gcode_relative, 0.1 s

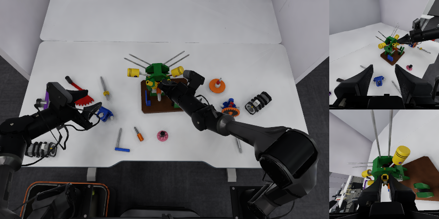R 392 -10 163, 75 51 -42, 7 -69 -72, 17. L 286 226 236, 66 -58 -48, -66 -75 0, 57. Camera -1 3 849, 39 -1 -92, 1 -100 2

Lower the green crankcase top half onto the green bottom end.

T1 G91 G1 X-0.5 Y-0.3 Z-1.5 A0.0 B0.0 C0.0 S0.0
T2 G91 G1 X0.0 Y0.0 Z0.0 A0.0 B0.0 C0.0 S57.8
